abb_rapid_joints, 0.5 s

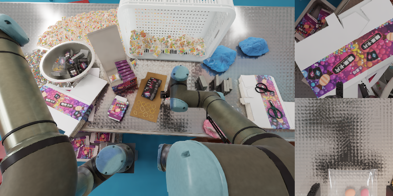R joints 86 -92 140 -139 -91 -6, 354 -95 38, 1 0 -100, -5 100 0, 78. L joints 126 -95 93 -88 -91 90, 291 575 339, 0 0 -100, 81 59 0, 20. Camera 34 38 852, 37 2 -93, 1 -100 -2
T_ROB_R: MoveAbsJ [86.5,-92.0,140.1,-139.0,-90.7,-5.5], vmax, fine, tool0;
T_ROB_R: g_MoveTo 77.5;
T_ROB_L: MoveAbsJ [125.7,-95.0,92.9,-88.0,-90.5,90.5], vmax, fine, tool0;
T_ROB_L: g_MoveTo 20.0;

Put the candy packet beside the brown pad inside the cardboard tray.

T_ROB_R: MoveAbsJ [86.5,-87.5,141.9,-145.1,-90.7,-5.6], vmax, fine, tool0;
T_ROB_R: g_MoveTo 78.0;
T_ROB_L: g_MoveTo 19.5;
